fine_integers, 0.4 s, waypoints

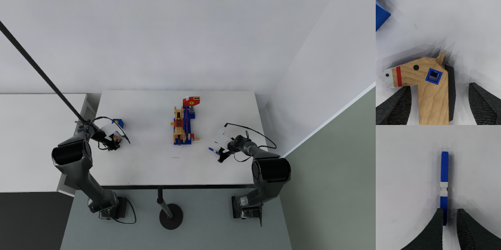R 265 -224 20, 19 27 -94, 85 -53 2, 18. L 316 352 16, 16 -15 -98, -70 -72 0, 60. Camera -120 -36 980, 50 -1 -87, 0 -100 1
26496,-22401,1990,-25934,-14353,-4566,1787,31604,35186,1609,28188,-11476,3147,6041

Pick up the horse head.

25974,-22061,1586,-25840,-14252,-4368,0,31642,35150,1587,28193,-11482,3144,2038
